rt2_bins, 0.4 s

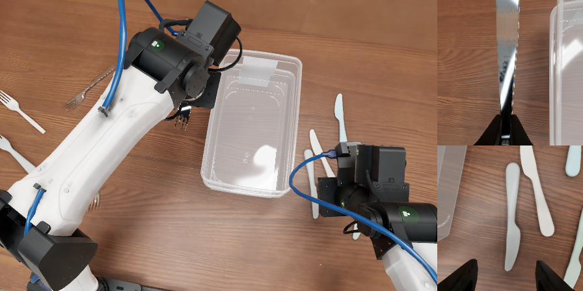R 289 -206 128, 35 8 -93, 22 -98 0, 45. L 420 107 219, 40 14 -91, -1 -99 -15, 8. Camera 141 3 754, 30 5 -95, 17 -99 0

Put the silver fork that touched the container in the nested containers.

0 128 128 128 128 128 128 132 106 64 113 149 124 120 255
